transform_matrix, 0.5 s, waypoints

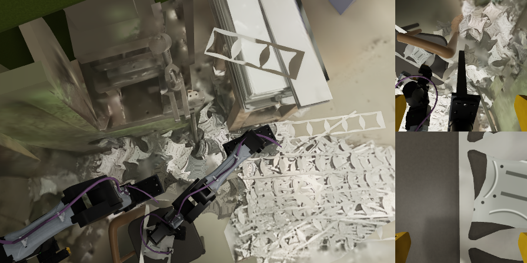R -231 230 429, -40 21 -89, 49 87 -1, 92. L -31 489 870, 0 -1 -100, 99 12 0, 93. Camera -72 17 1759, 19 -8 -98, -41 -91 0
right matrix: -0.776 0.488 -0.401 -0.231 0.439 0.873 0.212 0.230 0.453 -0.012 -0.891 0.429; gripper: 0.092
left matrix: -0.123 0.992 0.001 -0.031 0.992 0.123 -0.009 0.489 -0.009 0.000 -1.000 0.870; gripper: 0.093

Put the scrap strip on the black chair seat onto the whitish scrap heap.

right matrix: -0.773 0.479 -0.416 -0.235 0.438 0.877 0.196 0.228 0.459 -0.030 -0.888 0.430; gripper: 0.093
left matrix: -0.123 0.992 0.002 -0.030 0.992 0.123 -0.010 0.489 -0.010 0.001 -1.000 0.870
